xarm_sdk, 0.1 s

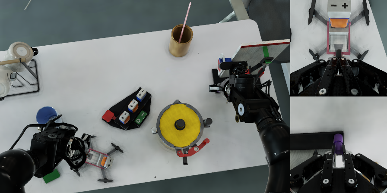R 506 -327 58, 37 -4 -93, 11 99 0, 18. L 316 205 83, -4 -8 -100, -90 44 0, 0. Camera 184 16 1219, 27 -4 -96, -14 -99 0
right.set_servo_cartesian([505.9, -327.1, 57.9, 179.7, 21.8, 173.9])
right.set_gripper_position(177)
left.set_servo_cartesian([315.7, 204.7, 83.3, 179.9, -5.4, -116.3])
left.set_gripper_position(0)

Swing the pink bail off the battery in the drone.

right.set_servo_cartesian([506.0, -327.1, 58.1, 179.7, 21.8, 173.8])
right.set_gripper_position(0)
left.set_servo_cartesian([316.5, 205.0, 82.5, 180.0, -5.3, -116.3])
